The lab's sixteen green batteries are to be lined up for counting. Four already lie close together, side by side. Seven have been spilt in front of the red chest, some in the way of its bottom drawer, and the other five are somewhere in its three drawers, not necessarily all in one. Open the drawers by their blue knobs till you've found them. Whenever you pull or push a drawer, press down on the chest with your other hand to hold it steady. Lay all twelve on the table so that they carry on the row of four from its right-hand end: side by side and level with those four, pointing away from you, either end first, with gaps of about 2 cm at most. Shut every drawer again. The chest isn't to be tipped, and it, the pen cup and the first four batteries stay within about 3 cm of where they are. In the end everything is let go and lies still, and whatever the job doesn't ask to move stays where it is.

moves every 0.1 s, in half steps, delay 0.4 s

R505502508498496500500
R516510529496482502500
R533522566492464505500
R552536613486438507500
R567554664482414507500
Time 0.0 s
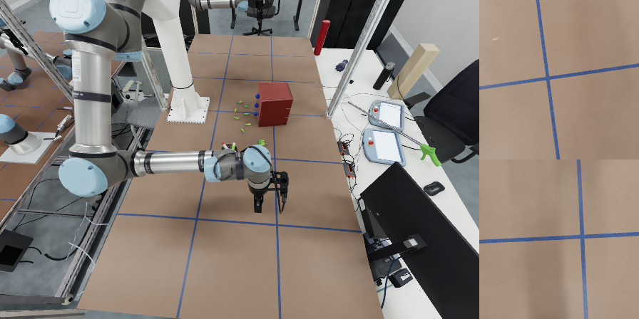C555 R522699336510599505490506401087 L542686716513599502478504403087

R575570715481392509500
R572586766481372509500
R553570719485396509500
R540580754487386509500
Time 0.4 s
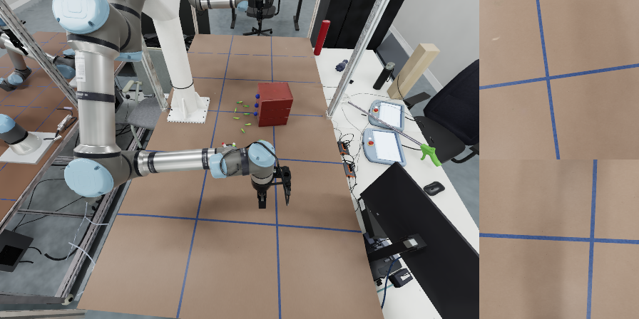C555 R525701342507600503503503400087 L542686716513599502478504403087

R520588789489376509500
R508572736493400509500
R489580777495386508500
R484558708496416506500
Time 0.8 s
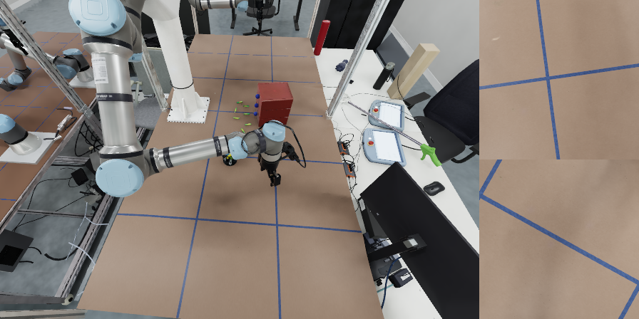C555 R534710369503600498548496412087 L542686716513599502478504403087

R463568751498400506500
R467550693498424504500
R444558738500406506500
R418562772502394506500
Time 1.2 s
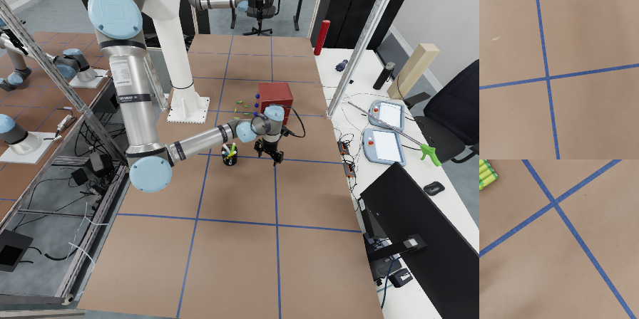C555 R536720400501600495582496443087 L542686716513599502478504403087

R427550726502414504500
R407548745506406504500
R392542742506408504500
R413532688506428504500
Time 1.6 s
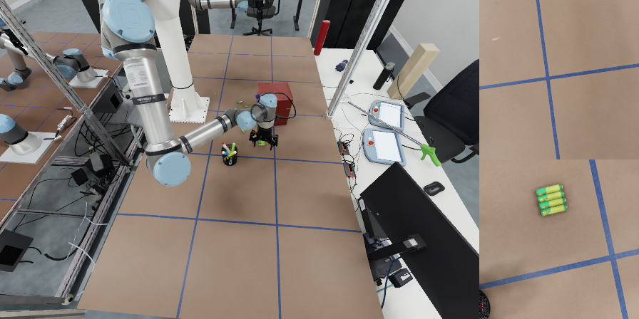C555 R532727426501600494597498476087 L542686716513599502478504403087

R406526683506430504500
R413520656506440504500
R427514627506452502500
R446508590504466502500
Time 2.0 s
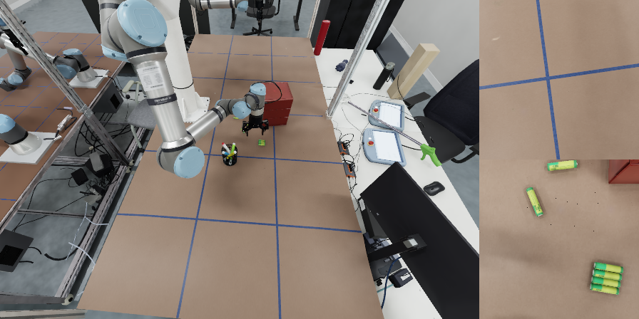C555 R521733456501600496599500516087 L542686716513599502478504403087

R468504554504480500500
R482502529502490500500
R491500515
R495500508
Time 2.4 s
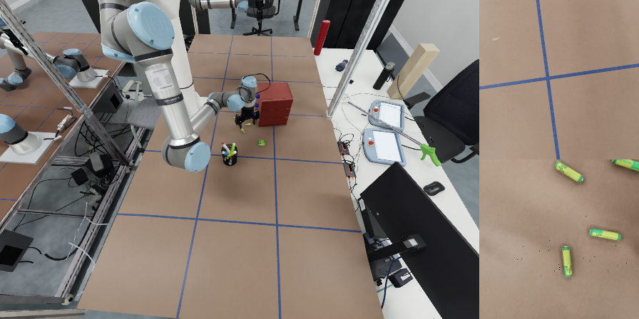C555 R511736475500600499592500540087 L542686716513599502478504403087

R498498506
R498498504
R498498504
R498498504
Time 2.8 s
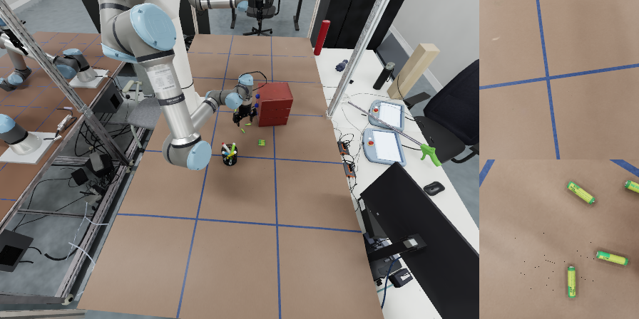C555 R508737480500600500589500546087 L542686716513599502478504403087

R498498504
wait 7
R500512502500500500460
R498524504500500500460
R498536506500500500460
R496544506
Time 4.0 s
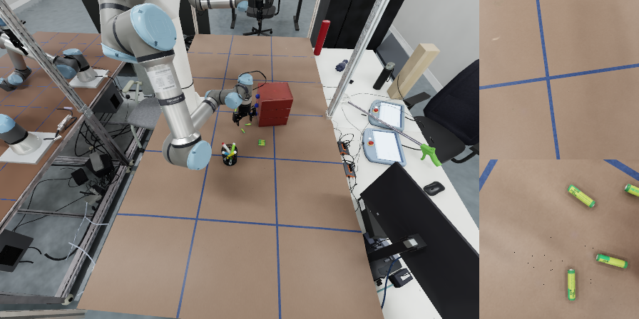C555 R508736480500600500589500546087 L542686716513599502478504403087

R497546508500500500461
R496540506500500500477
R496538506500500500487
R496536506500500500487
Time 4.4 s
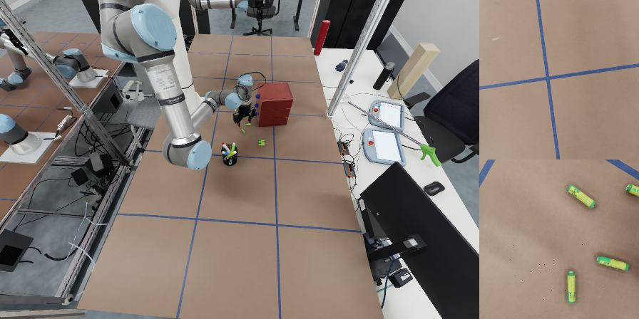C555 R508738481500600500589500546065 L542686716513599502478504403087

R496534506
R496532504
R496530504
R496528504
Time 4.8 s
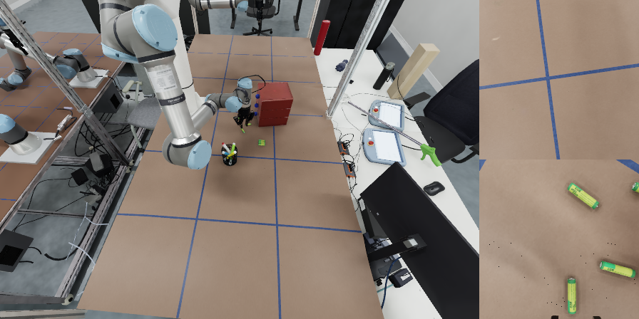C555 R507743482500600500589500546035 L542686716513599502478504403087

R496526504
R498522502
R498520502
R498518502
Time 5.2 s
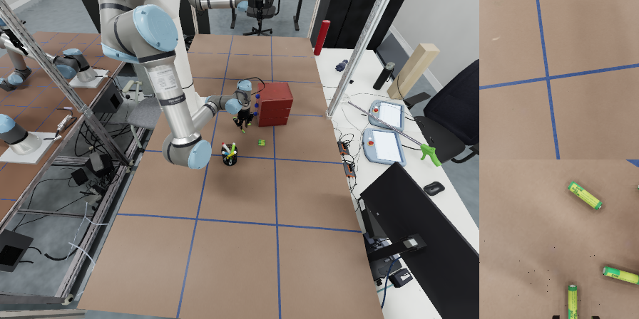C555 R507747483500600500589500546034 L542686716513599502478504403087

R498518502
R498514502
R500514500
R500512500
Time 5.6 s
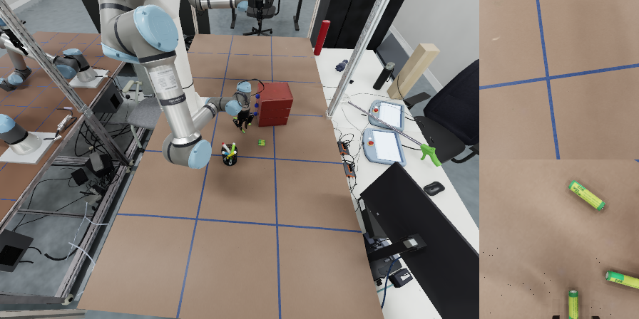C555 R506750483500600500589500546034 L542686716513599502478504403087

R500512498
R500512498
R500510498
R500510498
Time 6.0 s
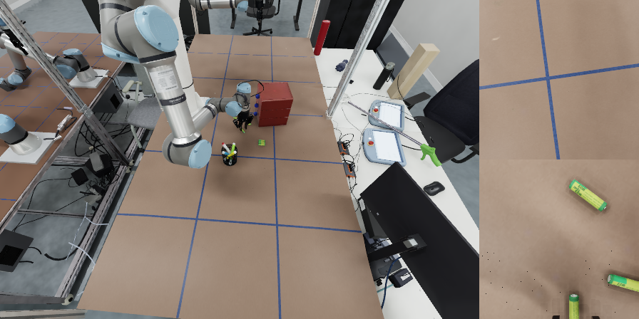C555 R506751484500600500589500546034 L542686716513599502478504403087

R500510498
R500510498
R500510500
R500510500
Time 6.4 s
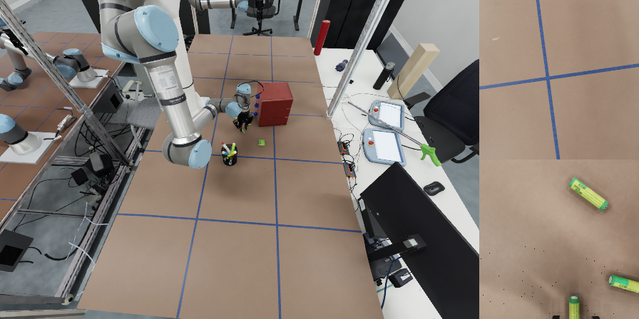C555 R506752484500600500589500546034 L542686716513599502478504403087

R500508500
R500508498
R500508498
R500508498
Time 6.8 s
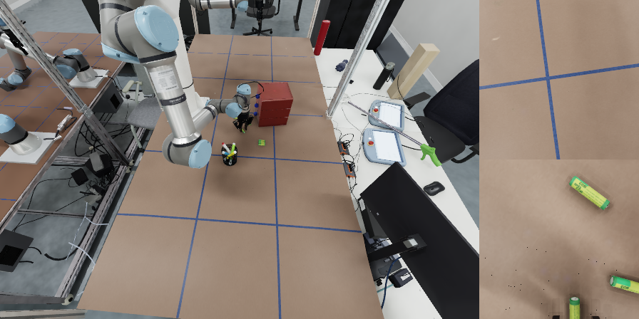C555 R506753484500600500589500546034 L542686716513599502478504403087

R500508498
R500506498
R500506498
R500504498
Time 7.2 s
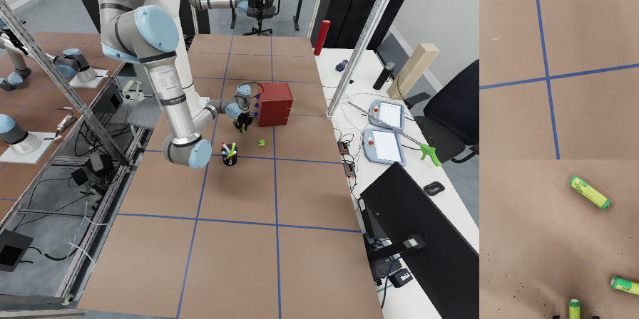C555 R506754484500600500589500546034 L542686716513599502478504403087

hold
hold
hold
R500496498
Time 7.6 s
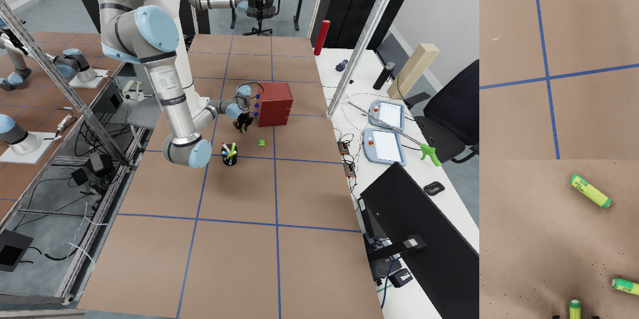C555 R506755484500600500589500546034 L542686716513599502478504403087

R500490500
R500492500
R500494500
R500496500500500500466
R502498498500500500466
R502498498500500500466
R502498498
R502486498500500500480
R502472500500500500491
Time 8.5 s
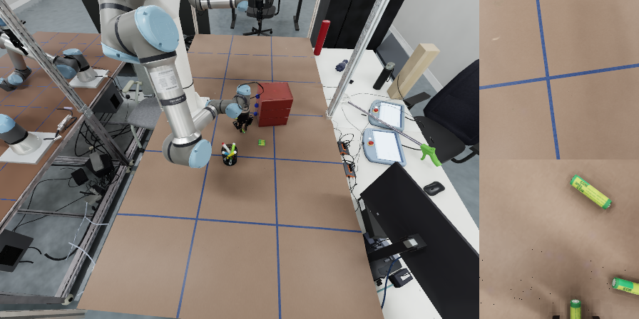C555 R506754484500600500589500546034 L542686716513599502478504403087

R502454498500500500491
R502442498500500500491
R502452498
R500466498
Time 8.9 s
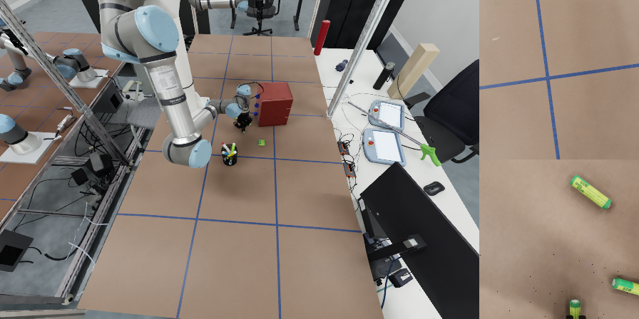C555 R506754484500600500589500546009 L542686716513599502478504403087

R500480498
R500488498
R502494498
R502496498
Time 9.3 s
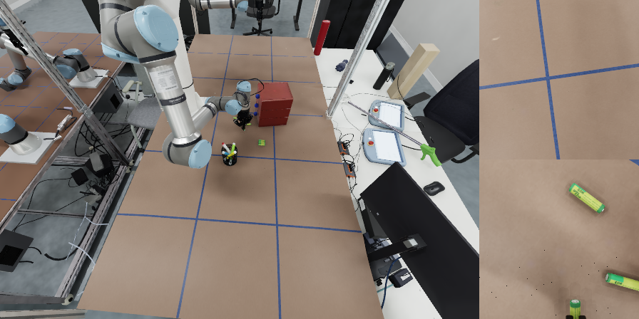C555 R506748484500600500588500547009 L542686716513599502478504403087

hold
hold
R504498496
R509500491500494500491
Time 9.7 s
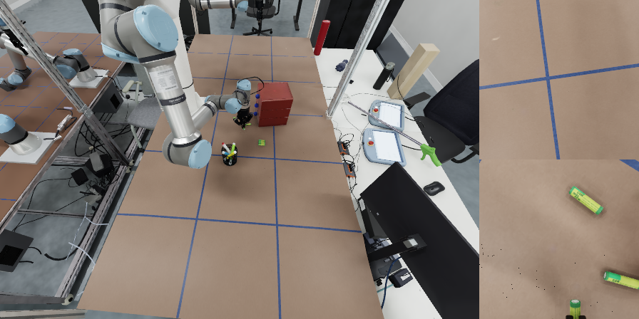C555 R506747484500600500588500547009 L542686716513599502478504403087

R519502481498484500491
R528504470498474500491
R539508457498464500491
R550508446498454500491
R560508436500446500491
R567508425500438500491
R572508417500432500491
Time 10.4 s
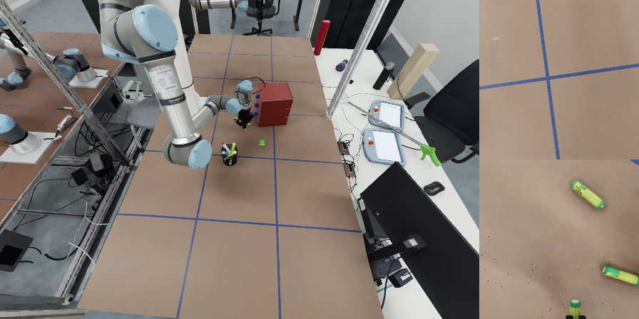C555 R508747482500600500586500551009 L542686716513599502478504403087

R574506411500428500491
R576506409500426500491
R574504407500426502491
R572504407500428502491
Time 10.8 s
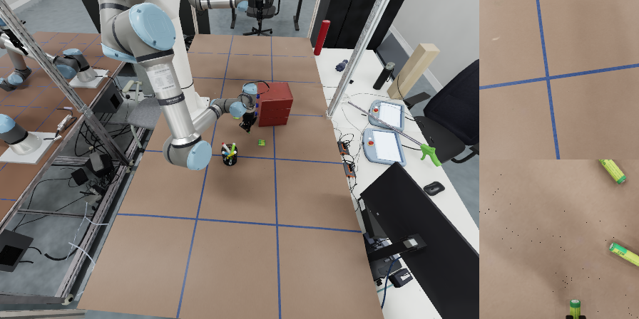C555 R515747475500600500573500569009 L542686716513599502478504403087

R566502407500430500491
R560500412500434500491
R555500420500440500491
R545498429500448500491
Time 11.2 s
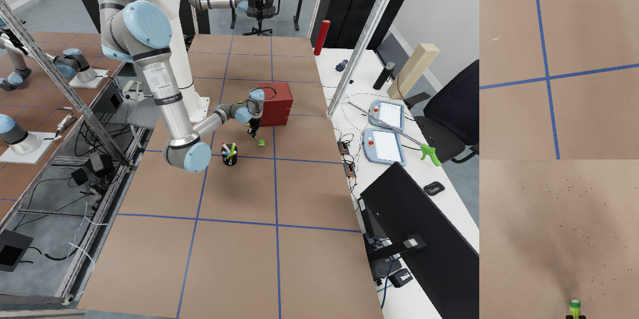C555 R524748464500600500549500587009 L542686716513599502478504403087

R538498441500458500491
R527500456500470500491
R518500473500482500491
R509500483500490500491
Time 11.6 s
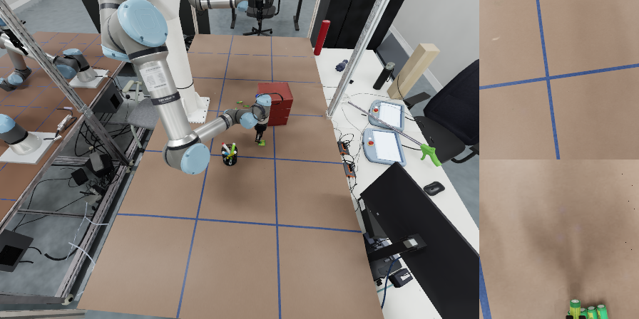C555 R531748454500600500522500597009 L542686716513599502478504403087

R505500492
R502502494
R502502496
hold
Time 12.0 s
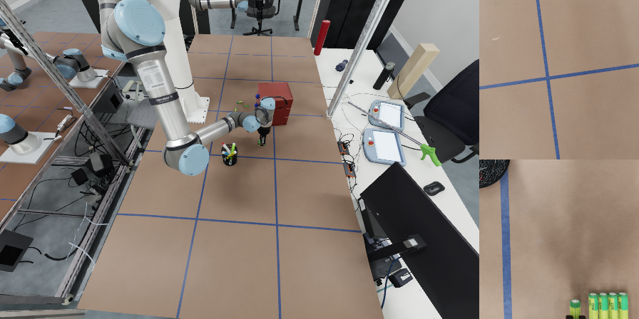C555 R535748448500600500508500600009 L542686716513599502478504403087

hold
hold
R498512500
R496524502
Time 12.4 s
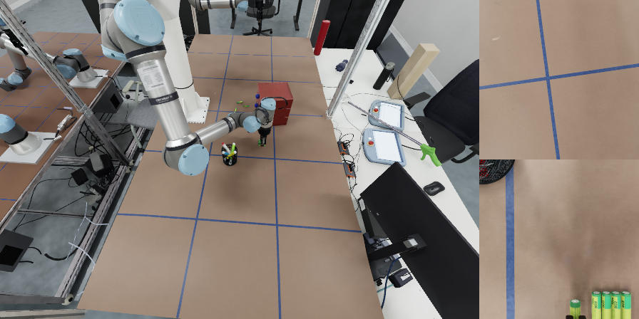C555 R535748447500600500507500600009 L542686716513599502478504403087

R496528502
R494534504
R494536504
R496530504
R496522506
R498514506500500500514
R498508506500500500506
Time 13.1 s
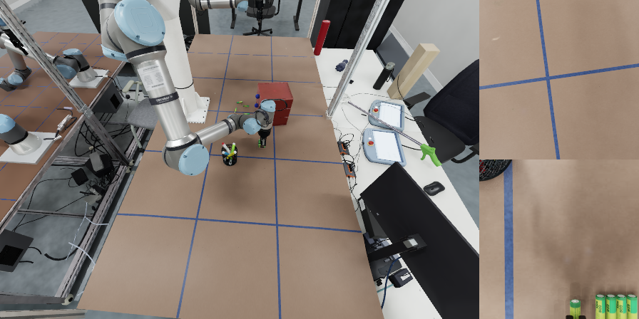C555 R535751447500600500507500600009 L542686716513599502478504403087

R498504506500500500506
R498502504500500500506
R498472504
R498442504
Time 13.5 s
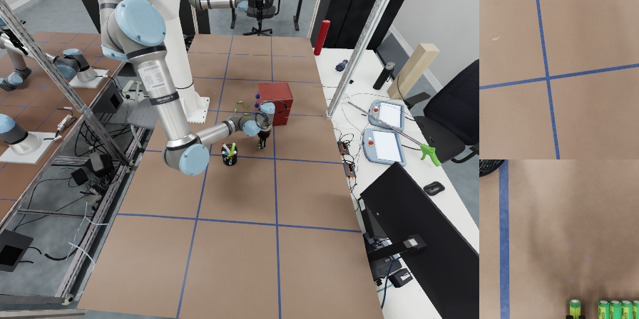C555 R535754447500600500507500600009 L542686716513599502478504403087

R476410526500496500500
R453388545500494500500
R427382569500492500500
R408380589500490500500
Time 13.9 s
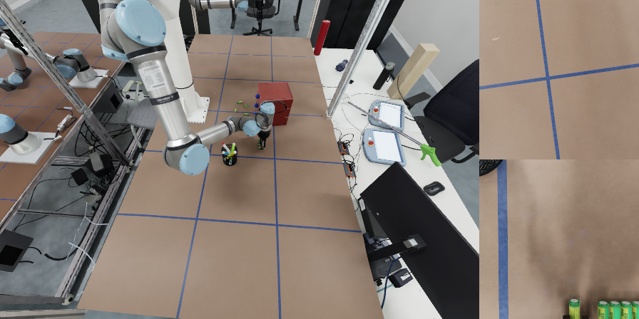C555 R535753447500600500507500600015 L542686716513599502478504403087

R393384602500488500511
R413414580500492500511
R409414582500492500511
R408414585500492500511
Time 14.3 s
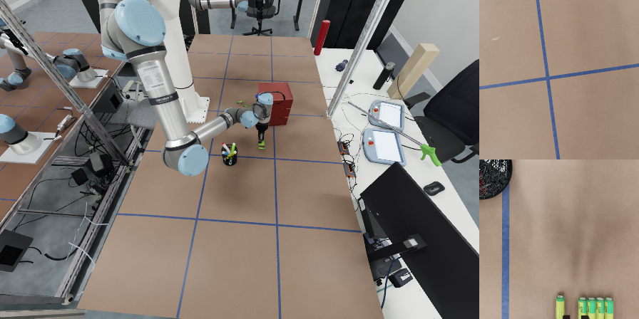C555 R531741452500600500505500600015 L542686716513599502478504403087

R398404595500490500500
R397402599500488500500
R398404597500488500500
R425428571500492500500
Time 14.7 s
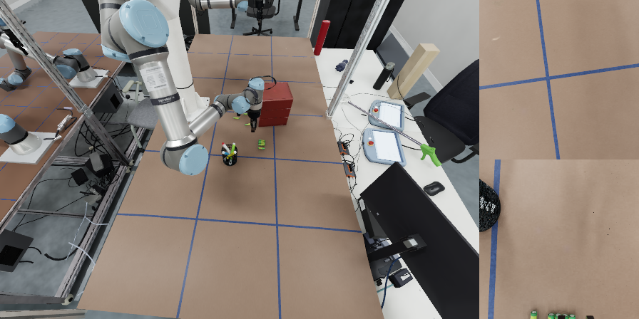C555 R519729463500600500501500600025 L542686716513599502478504403087

R449450548
R472472526
R485486513
R492492507
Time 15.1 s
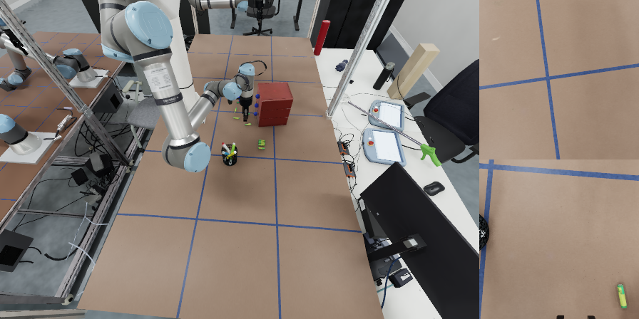C555 R507718475500600500497500600026 L542686716513599502478504403087

R496496504
R498498502
hold
hold
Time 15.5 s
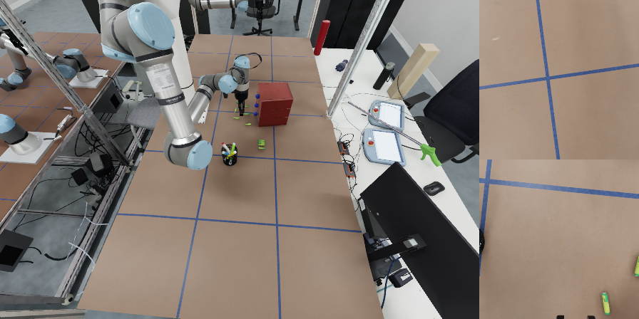C555 R503714479500600500495500600026 L542686716513599502478504403087

R501504510
R511522537500496500500
R521548579500494500500
R533576628500490500500
R538600678500488500500
R537618722500484500500
R527594683500488500500
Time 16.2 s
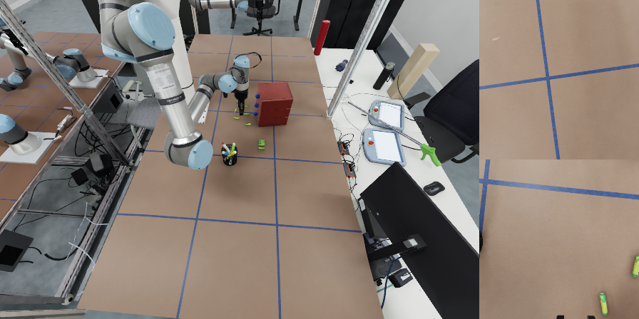C555 R503714481500600500495500600026 L542686716513599502478504403087

R518596705500486500500
R505592724500486500500
R493592747500484500500
R490570699500488500500
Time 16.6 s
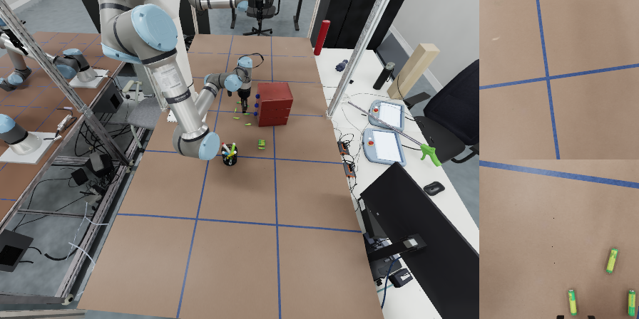C555 R507725500500600500490500600026 L542686716513599502478504403087

R480562698500488500500
R475552684500488500500
R471544668500488500500
R473532636500490500500
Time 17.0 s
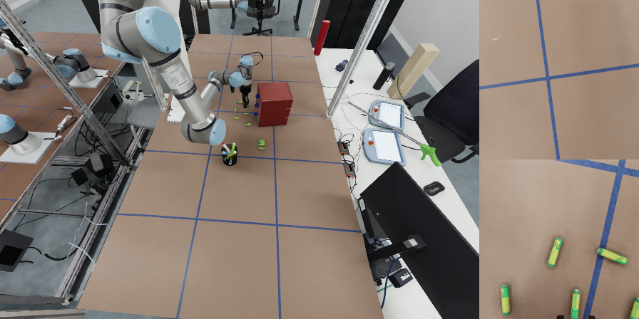C555 R509737526500600500484500599026 L542686716513599502478504403087

R480520594500494500500
R486510557
R492506531
R495502514
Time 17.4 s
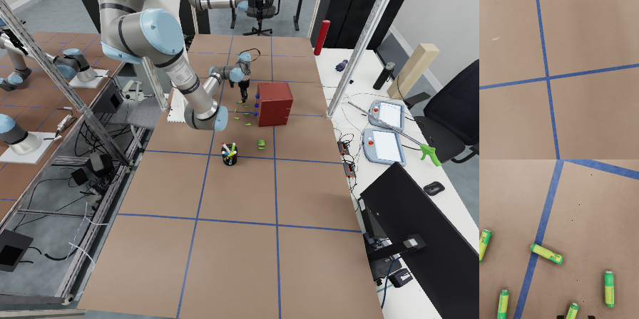C555 R506744548500600499479501598026 L542686716513599502478504403087

R499500508
hold
hold
hold
